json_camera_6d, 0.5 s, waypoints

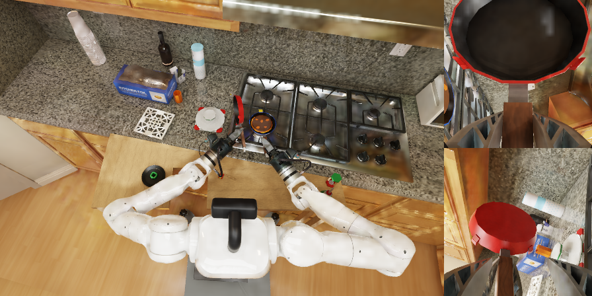R 173 -29 1073, -53 -78 33, 27 21 94, 50. L 87 -74 1089, 72 -67 19, 6 -22 -97, 22. Camera 1102, -1 -47 -88
{"right": {"position": [0.173, -0.029, 1.073], "rotation": [0.801, -0.591, -0.098, 0.272, 0.213, 0.939], "gripper": 0.050}, "left": {"position": [0.087, -0.074, 1.089], "rotation": [-0.692, -0.712, 0.117, 0.057, -0.216, -0.975], "gripper": 0.022}}

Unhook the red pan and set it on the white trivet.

{"right": {"position": [0.189, -0.045, 1.132], "rotation": [0.558, -0.648, -0.518, 0.758, 0.145, 0.635], "gripper": 0.050}, "left": {"position": [-0.088, -0.077, 1.139], "rotation": [-0.479, -0.850, -0.219, 0.581, -0.120, -0.805], "gripper": 0.000}}
